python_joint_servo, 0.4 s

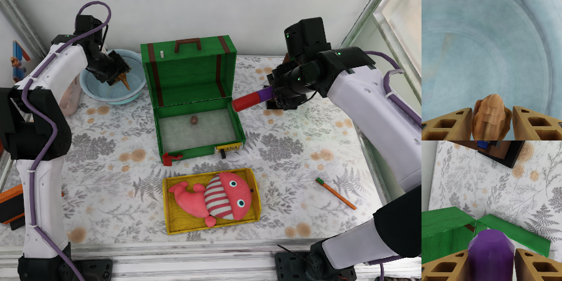R joints 15 94 89 -52 6 81, 408 -214 217, 52 4 -85, -79 -35 -50, 33. L joints -3 142 128 -46 10 -39, 598 245 73, 47 -21 -86, 45 -78 44, 32. Camera -5 1 702, 48 -7 -88, -4 -100 6
right.servo_j([0.258, 1.649, 1.546, -0.915, 0.100, 1.419])
right.gripper.move(0.033)
left.servo_j([-0.057, 2.482, 2.236, -0.803, 0.176, -0.684])
left.gripper.move(0.032)

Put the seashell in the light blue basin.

right.gripper.move(0.000)
left.servo_j([-0.045, 2.523, 2.185, -0.667, 0.161, -0.692])
left.gripper.move(0.027)
